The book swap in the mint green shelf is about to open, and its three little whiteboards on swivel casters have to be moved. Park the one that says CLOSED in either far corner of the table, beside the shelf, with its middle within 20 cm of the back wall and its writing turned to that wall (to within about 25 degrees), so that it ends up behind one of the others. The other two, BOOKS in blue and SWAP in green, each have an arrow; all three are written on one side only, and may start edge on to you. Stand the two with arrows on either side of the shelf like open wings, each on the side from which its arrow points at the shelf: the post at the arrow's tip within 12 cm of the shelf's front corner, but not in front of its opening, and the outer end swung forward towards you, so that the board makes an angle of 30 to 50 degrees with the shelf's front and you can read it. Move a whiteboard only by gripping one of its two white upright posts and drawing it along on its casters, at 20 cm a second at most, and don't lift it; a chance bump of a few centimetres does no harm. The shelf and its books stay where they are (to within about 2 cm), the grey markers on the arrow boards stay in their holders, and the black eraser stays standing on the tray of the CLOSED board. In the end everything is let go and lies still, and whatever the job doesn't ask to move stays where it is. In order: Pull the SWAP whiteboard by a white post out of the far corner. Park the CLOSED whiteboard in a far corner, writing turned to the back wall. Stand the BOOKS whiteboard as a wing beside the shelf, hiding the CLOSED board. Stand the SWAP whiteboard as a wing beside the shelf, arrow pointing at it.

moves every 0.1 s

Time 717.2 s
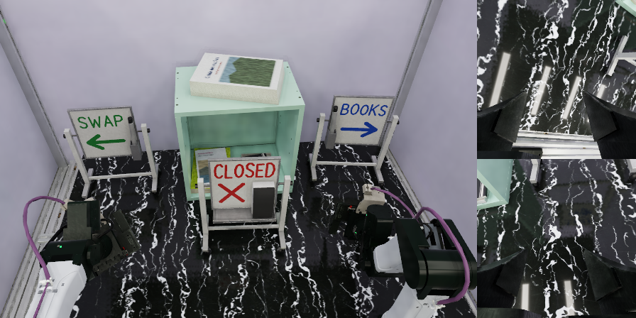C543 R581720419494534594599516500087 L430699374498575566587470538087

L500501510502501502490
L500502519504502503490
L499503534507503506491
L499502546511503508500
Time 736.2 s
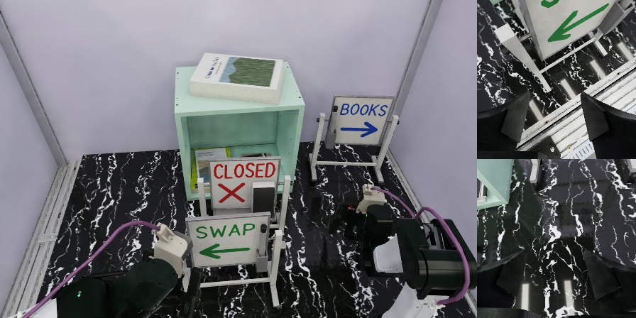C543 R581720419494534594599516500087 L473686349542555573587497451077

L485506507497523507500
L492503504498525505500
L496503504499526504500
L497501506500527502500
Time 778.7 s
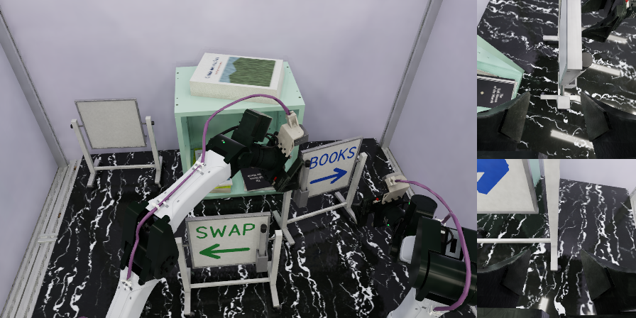C543 R592705422467518593594499533076 L538677419580552530535500406076

R497506501498499502500
R498505501
R498505501
R499503501
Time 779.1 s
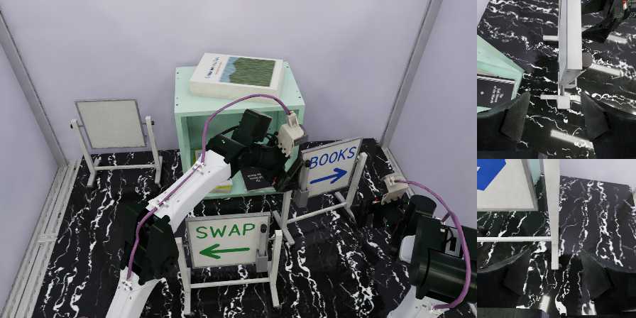C543 R592707422467519592594501534076 L538677419580552530535500406076

hold
R500498501
R500498501
hold
hold
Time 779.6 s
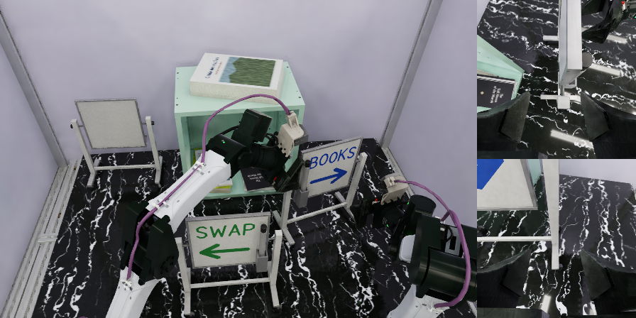C543 R592707422467519592594501534076 L538677419580552530535500406076

hold
R500498500
R500498500
hold
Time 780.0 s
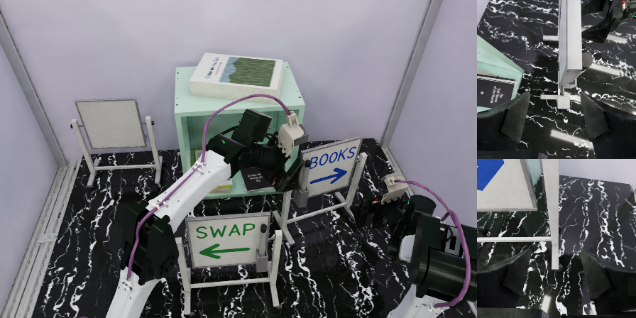C543 R592707423467519592594501534076 L538677419580552530535500406076

hold
hold
hold
hold
R492498492497500499500 L502500495500501500490
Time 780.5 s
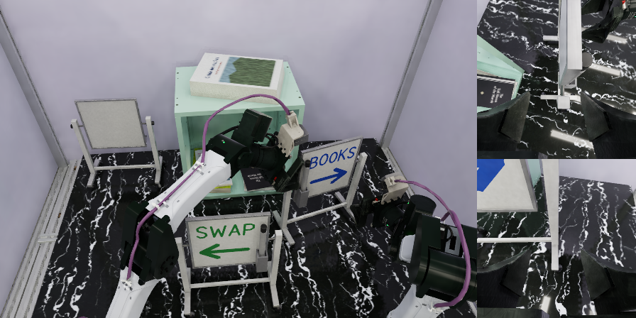C543 R592706423467518593594501534076 L538677419580552530535500406075

R485496485496501499500 L503500491500501500490
R478494476493502497500 L503500490500501500481
R475496469491504496500 L502501489499501501481
R475504462487506496500 L500499490499501501481
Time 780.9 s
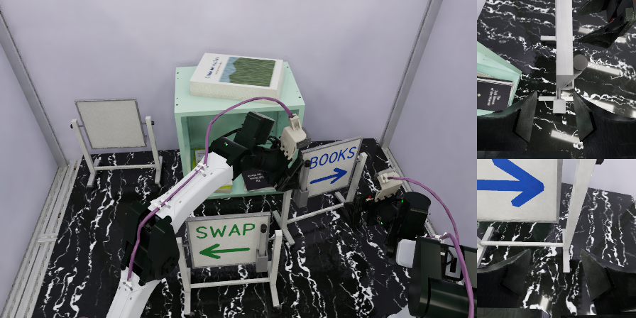C543 R584698418465517592593497536076 L540678417581552529533500406051

R476513459484507496500 L498495492500500500481
R487523467484507497500 L497495494500500500481
R488526466483508497500 L496495494500500501481
R488528463482508496500 L496494493500500500481
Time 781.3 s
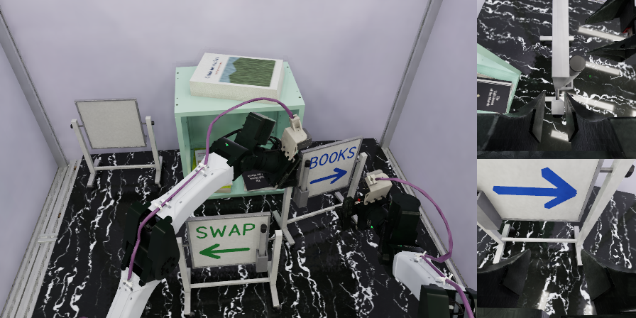C543 R576695410468523592594496534076 L540678417581552528533500406025

R488527463482508496500 L496494493500500500482
R484520459484507496500 L496495494500500500485
R487522459484508497500 L496491496501499500488
R488525460483508497500 L497491496501499500493
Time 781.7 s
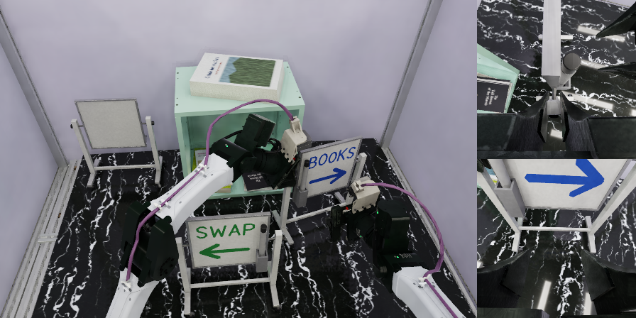C543 R567694400468530590594496534076 L540679416581552528533499406015

R487523458484508496500 L494492498501500500493
R490523457484509496500 L490492499501501500493
R496522465486509496500 L490492500
R498517466488509496500 L484492500
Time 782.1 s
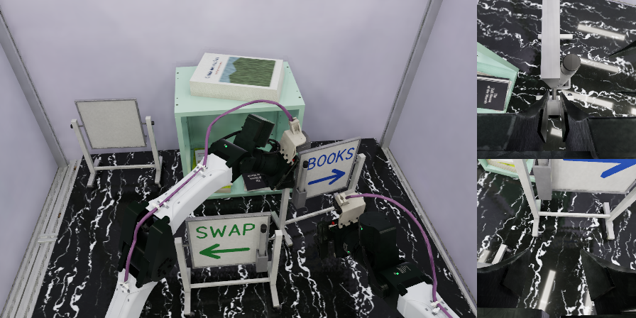C543 R559696389467537587593498536076 L538679415580553527533499405015

R499514467489509495500 L478492501501503499490
R496512464490508495500 L468492503501505498490
R494508463492506496500 L461492506501505498490
R500507467494508496500 L455492507501505498490
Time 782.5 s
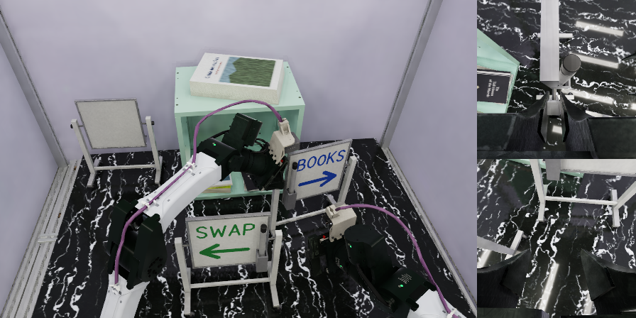C543 R552697378465543583592499539076 L530679415580554524529499404015

R503506470495510496500 L452492506501505498490
R502505473496510495500 L452492503501506497490
R502503475497510496500 L453492499501507497490
R501501478499510496500 L455492495501507497490
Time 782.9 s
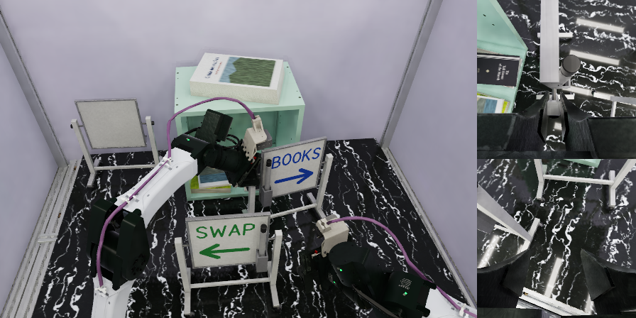C543 R545697367463546580591501541076 L514679417580555523528500404015

R500502480500511496500 L457491493501508497490
R494503480501512495500 L459491491500508497490
R489503480503513496500 L459491490500508496490
R498501490504513496500 L473491491500507496490
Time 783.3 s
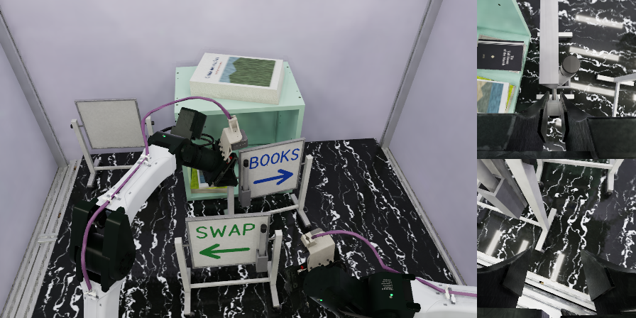C543 R537698357463550578591500542076 L500679416581555521526500403015

R496501493506514497500 L472491489500506496490
R494499495507515499500 L471491489501506496490
R496495498508512499500 L479492490500506495490
R488498495508511498500 L472491490500505495490
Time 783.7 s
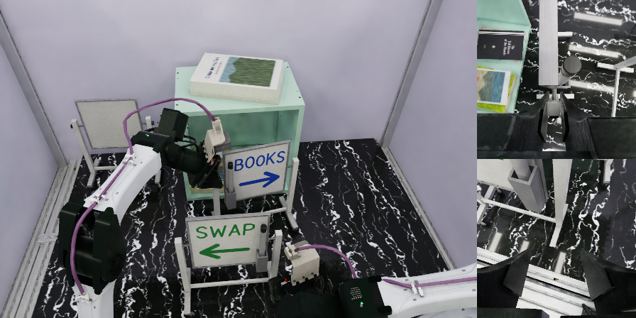C543 R530700352468550580593500537076 L491679415581556520524500403015

R488501496509512497500 L468491491500505495490
R479496493511512498500 L464492489500504495490
R473496492512511499500 L460491488500504495490
R487497499511510498500 L471491489500503495490
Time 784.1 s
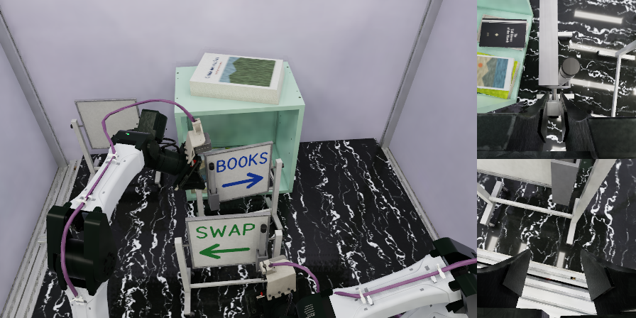C543 R518703347475549583596498530076 L479679413580556520525500403015

R488493502512509499500 L474491489500503495490
R483489502512508500500 L476492488500504494490
R482490502513507498500 L480492488500504494490
R479494501513506496500 L477492488500503494490
